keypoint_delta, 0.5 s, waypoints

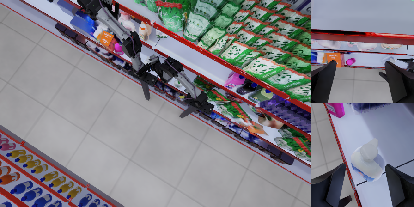R -45 1420 595, -56 30 77, 81 1 59, 71. L -255 957 727, 38 56 74, 88 2 -47, 87. Camera 1588, 0 99 17, 100 0 0

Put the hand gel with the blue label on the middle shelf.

R496493507505481513500480503 L500500500
